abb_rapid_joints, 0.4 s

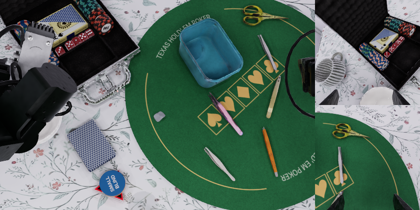R joints 7 88 42 1 -1 -6, 391 -354 85, 70 8 -71, 19 -98 7, 62. L joints -51 89 60 -27 -45 -19, 323 192 170, 80 14 -58, -10 -93 -36, 66. Camera -16 6 879, 36 -5 -93, -1 -100 5
T_ROB_R: MoveAbsJ [6.6,88.5,41.7,1.3,-0.6,-5.5], vmax, fine, tool0;
T_ROB_R: g_MoveTo 62.3;
T_ROB_L: MoveAbsJ [-51.0,89.0,60.4,-27.3,-45.0,-19.5], vmax, fine, tool0;
T_ROB_L: g_MoveTo 66.2;

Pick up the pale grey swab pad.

T_ROB_R: MoveAbsJ [10.0,96.3,58.6,-21.7,2.0,-5.6], vmax, fine, tool0;
T_ROB_R: g_MoveTo 53.6;
T_ROB_L: MoveAbsJ [-55.9,102.1,80.3,-48.8,-37.4,-25.2], vmax, fine, tool0;
T_ROB_L: g_MoveTo 57.6;
